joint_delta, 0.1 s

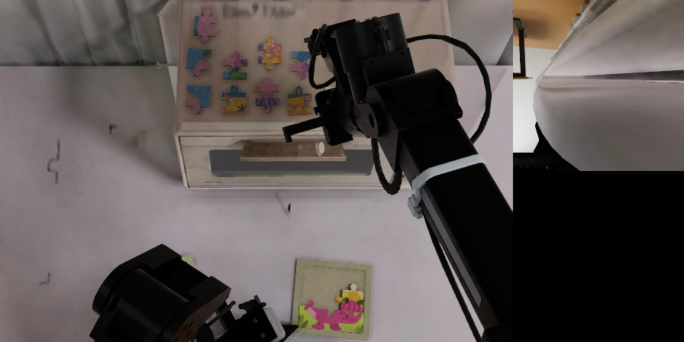R joints 15 109 97 -48 -2 0, 462 -112 253, 47 15 -87, -28 96 2, 6. L joints -39 150 31 95 25 14, 262 -50 12, 40 -84 -37, 90 43 1, 0. Camera 7 3 1112, 41 -1 -91, -3 -100 0

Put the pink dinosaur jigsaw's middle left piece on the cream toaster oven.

R502573596476545562494 L501502499490495500500
